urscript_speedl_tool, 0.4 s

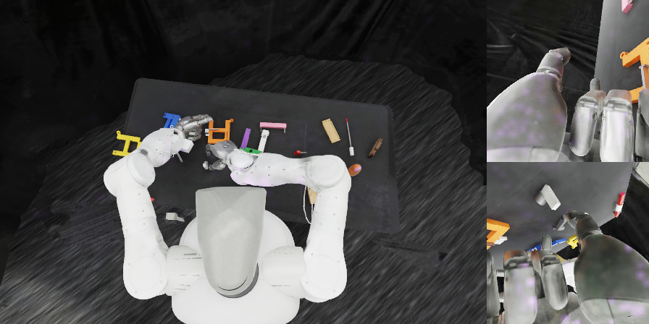R -143 1189 375, -42 91 -6, 16 1 -99, 39, tips -48 -72 200, -45 -120 200, -24 -78 98, -3 -82 92, 18 -87 80. L -154 1180 553, 97 9 22, -19 85 50, 52, tips -50 63 200, -49 125 200, -25 75 101, -5 78 96, 15 80 86. Camera 1288, -1 96 30, 100 1 0

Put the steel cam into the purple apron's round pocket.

speedl(in_tool([-0.008, 0.000, 0.018, -0.02, 0.03, -0.02]), a=5) # right
rq_move(142) # right
set_thumb([0.000, 0.000, 0.000]) # right
set_index([0.000, 0.000, 0.000]) # right
set_middle([0.000, 0.000, 0.000]) # right
set_ring([0.000, 0.000, 0.000]) # right
set_little([0.000, 0.000, 0.000]) # right
speedl(in_tool([0.000, 0.000, 0.000, 0.00, 0.00, 0.00]), a=5) # left
rq_move(108) # left
set_thumb([0.000, 0.000, 0.000]) # left
set_index([0.000, 0.000, 0.000]) # left
set_middle([0.000, 0.000, 0.000]) # left
set_ring([0.000, 0.000, 0.000]) # left
set_little([0.000, 0.000, 0.000]) # left
